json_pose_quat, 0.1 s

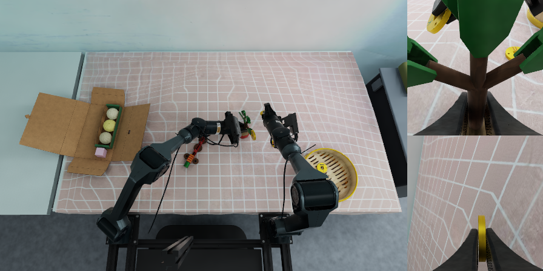R 442 -282 101, 73 0 -68, -64 -32 -70, 6. L 397 -196 53, 14 -91 -40, -99 -15 -1, 13. Camera 6 -21 1016, 35 0 -94, 0 -100 0
{"right": {"position": [0.442, -0.282, 0.101], "rotation": [0.236, -0.744, 0.535, -0.323], "gripper": 0.006}, "left": {"position": [0.397, -0.196, 0.053], "rotation": [0.356, 0.633, -0.546, 0.418], "gripper": 0.013}}

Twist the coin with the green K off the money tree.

{"right": {"position": [0.440, -0.282, 0.100], "rotation": [0.235, -0.745, 0.535, -0.323], "gripper": 0.000}, "left": {"rotation": [0.356, 0.633, -0.545, 0.418], "gripper": 0.000}}
